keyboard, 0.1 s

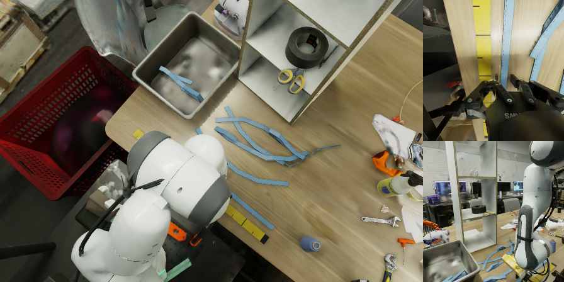R 17 1306 173, 0 100 0, 63 0 77, 36. Camera 1320, 1 97 24, 100 -1 0

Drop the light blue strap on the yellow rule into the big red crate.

> f1 x1
